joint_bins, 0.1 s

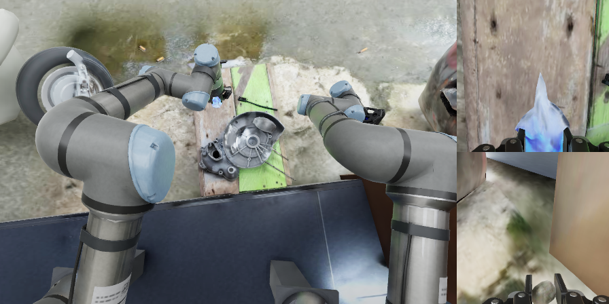R joints -95 -179 -58 -71 43 137, 565 -682 171, -49 -69 -53, -82 58 0, 26. L joints -102 -165 -66 -45 87 -25, 680 4 228, -12 -3 -99, 21 -98 0, 36. Camera 342 -102 1192, 13 4 -99, 6 -100 -4

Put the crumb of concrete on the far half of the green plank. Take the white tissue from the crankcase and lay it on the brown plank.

131 132 123 133 131 122 0 128 124 131 129 128 128 1
